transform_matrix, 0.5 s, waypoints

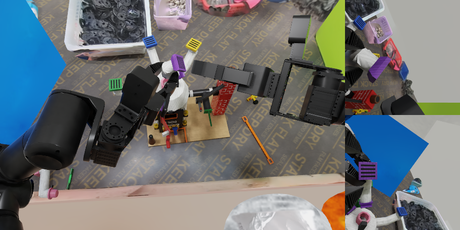R 468 -57 417, 44 85 -28, 43 -48 -77, 53. L 494 15 363, 85 -41 -31, -49 -85 -20, 26. Camera 146 3 873, 42 0 -91, 0 -100 0
right matrix: 0.787 0.429 0.444 0.468 -0.218 -0.480 0.850 -0.057 0.577 -0.765 -0.284 0.417; gripper: 0.053
left matrix: 0.184 -0.486 0.854 0.494 -0.325 -0.850 -0.414 0.015 0.928 -0.202 -0.314 0.363; gripper: 0.026

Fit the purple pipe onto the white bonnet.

right matrix: 0.791 0.421 0.444 0.491 -0.216 -0.487 0.847 -0.017 0.572 -0.765 -0.294 0.402; gripper: 0.054
left matrix: 0.182 -0.486 0.855 0.494 -0.324 -0.850 -0.415 0.014 0.928 -0.201 -0.312 0.364; gripper: 0.000
